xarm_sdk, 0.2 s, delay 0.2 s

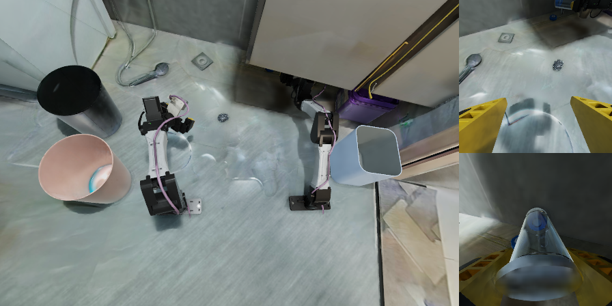R 713 -280 98, 97 15 -18, 15 -99 0, 74. L 369 293 197, 63 -44 -64, -58 -81 0, 93. Camera -119 185 1045, 34 -10 -93, -4 -99 10
right.set_servo_cartesian([712.6, -279.8, 98.3, 180.0, -79.5, 8.6])
right.set_gripper_position(666)
left.set_servo_cartesian([369.2, 293.1, 196.9, -179.6, -50.1, -35.9])
left.set_gripper_position(840)

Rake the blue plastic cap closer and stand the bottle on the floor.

right.set_servo_cartesian([724.4, -280.3, 57.2, 180.8, -78.9, 9.3])
right.set_gripper_position(454)
left.set_servo_cartesian([369.1, 292.9, 196.7, -179.5, -50.2, -36.0])
left.set_gripper_position(848)
